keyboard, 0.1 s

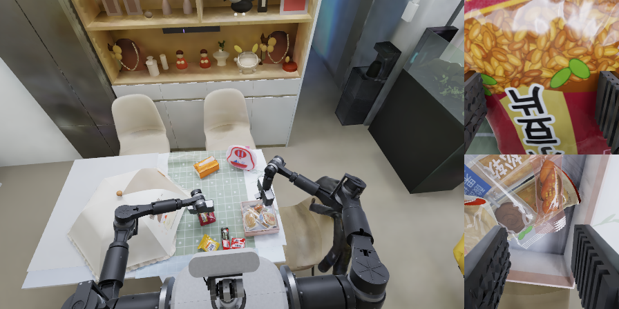R 146 1207 657, -5 100 -1, -26 0 96, 31. L -205 1318 632, 1 100 8, 99 -2 10, 53. Camera 1342, -2 77 64, 100 2 0

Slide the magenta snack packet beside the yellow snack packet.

R> x1 L> a2 f1 s1 x2
